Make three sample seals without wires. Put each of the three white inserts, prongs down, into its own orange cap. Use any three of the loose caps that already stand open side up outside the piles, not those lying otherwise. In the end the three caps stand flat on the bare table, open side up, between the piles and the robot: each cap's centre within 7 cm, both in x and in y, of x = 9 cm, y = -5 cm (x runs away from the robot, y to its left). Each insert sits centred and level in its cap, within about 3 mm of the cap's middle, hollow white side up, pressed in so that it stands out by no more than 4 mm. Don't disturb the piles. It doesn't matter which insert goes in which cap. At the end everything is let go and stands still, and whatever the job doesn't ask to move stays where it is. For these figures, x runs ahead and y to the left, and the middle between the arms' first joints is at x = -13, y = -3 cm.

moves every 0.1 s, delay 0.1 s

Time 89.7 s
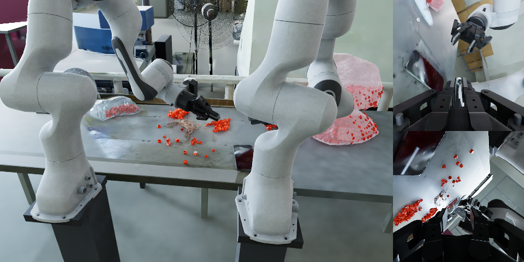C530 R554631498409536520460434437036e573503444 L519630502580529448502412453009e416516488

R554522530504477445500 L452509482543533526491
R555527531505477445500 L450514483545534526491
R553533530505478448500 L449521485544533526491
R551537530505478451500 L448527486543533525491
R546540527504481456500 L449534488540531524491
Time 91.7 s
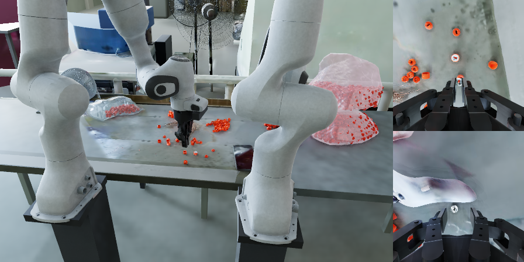C530 R589659514500600500463500407036e566504452 L490656494503600501465502406009e425505463

R502505504 L493514500499502504491
R501502502 L493513500498502503491
L496510500498502502491
R500497499 L499506501
R499497499 L501502502
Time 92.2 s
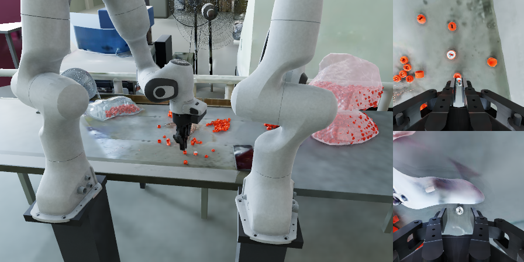C530 R589661515500600500463500407036e566506455 L488659493501600500464500407009e427506465

R499497498 L501499502
R499497498 L500497502
R499497498 L498497501
R499497498 L498497501
R499497498 L498497500
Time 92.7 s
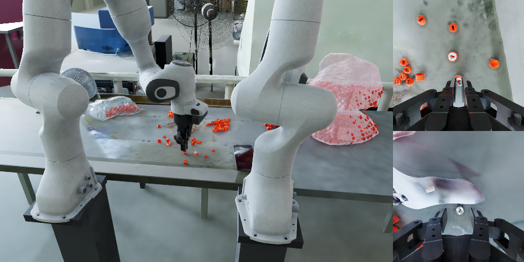C530 R589661515500600500463500407036e566506455 L489660494500600500463500407009e427507467

R499497498 L498497500
R499497498 L498497500
R499498498 L498497500
R499498497 L498497500
R499499497 L499497499
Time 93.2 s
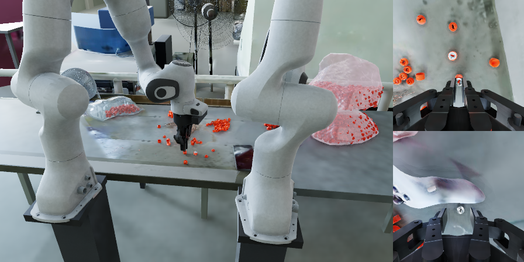C530 R590660516501600501463501407036e566505454 L488660494500600499462500407009e427507467

R499500498 L499497499
L499497498
L499498499
L498498499
L498499499
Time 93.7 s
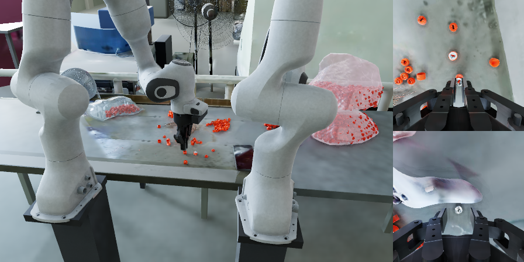C530 R589660515501600500463501407036e566505454 L489660494500600500462500408009e427506466

L498500498
L498501498
L498501498
hold
L500501499
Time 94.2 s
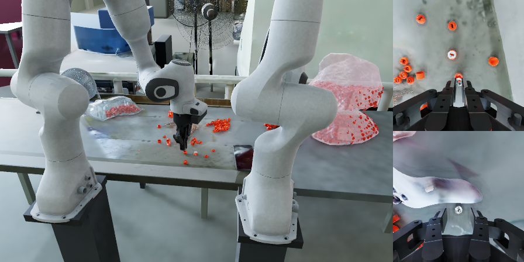C530 R589660515501600500463501407036e566505454 L488660494500600500462500408009e427506466

L501502500
L502502500
L502503500
L502503500
L502503500
L502503500
L502503500
L502503500
L502503500
L501503500
L501503500
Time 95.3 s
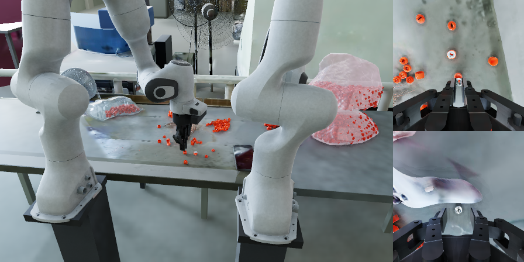C530 R589660515501600500463501407036e566505454 L488660494501600500462500407009e427506466

L501503499
L502503499
L502502499
L502502499
L501502500
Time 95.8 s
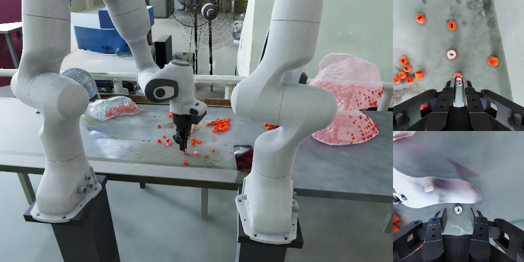C530 R589660515501600500463500407036e566505454 L488660494501600500462500407009e427506466

L501502501
L501501501
L501501501
L502500502
L502500502
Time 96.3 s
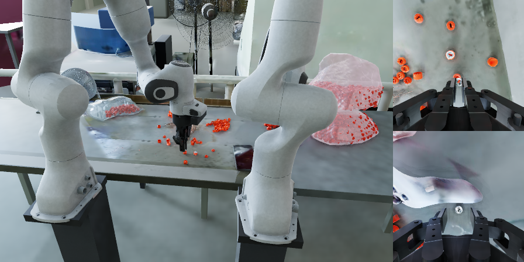C530 R589660515501600500463500407036e566505454 L488660493501600500463500407009e427506466

L502499502
L502499502
L501500502
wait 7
L500500500
L501501500
L501502500
L501503500
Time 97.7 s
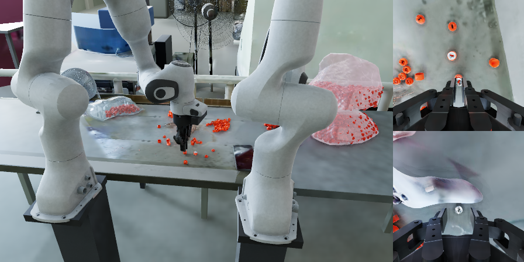C530 R589660515500600500463500407036e566505454 L488661494501600500462500407009e428507467

L500504500
L500504500
L501503499
L501502499
L502501498
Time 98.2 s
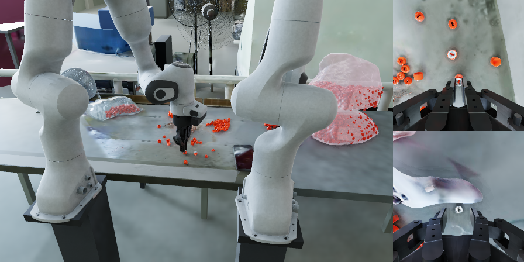C530 R589660515500600500463500407036e566505454 L488662494500600499463500407009e428507468

L502500498
L502499498
L502499499
hold
hold
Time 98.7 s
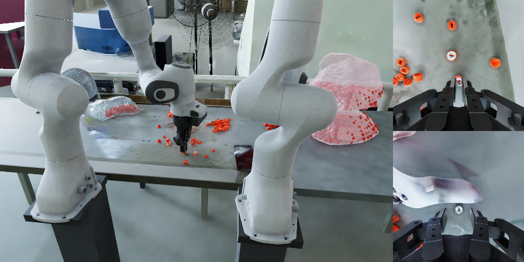C530 R589660515500600500463500407036e566505454 L488662494500600500462500407009e428507468

hold
hold
L500500500500499500515
L500500499500499501515
L500500499500500501515
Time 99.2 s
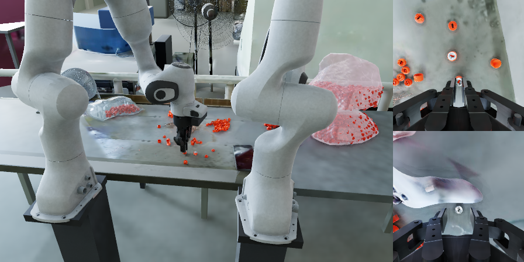C530 R589660515500600500463500407036e566505454 L488662494500600500463500407013e429507468

L500500499500500500506
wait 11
L499499500
L499498500
L499497500
L499496500
L499496500
L499496500
L499496500500500500476
L499496500500500500476
